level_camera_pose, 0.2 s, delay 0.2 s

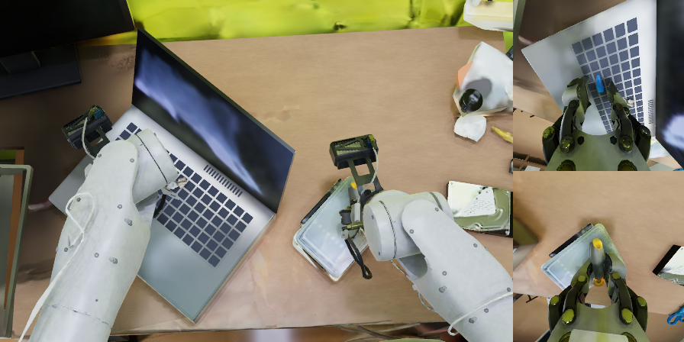R 173 1024 292, -9 93 37, 97 1 23, 19. L -208 1007 336, -20 94 27, 82 0 58, 31. Camera 1085, 0 94 33, 100 0 0
R543756323491593537597501523019 L448752334480594527582500558031

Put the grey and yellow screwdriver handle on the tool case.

R544756323491593537597500523000 L449752334481594527582500558031
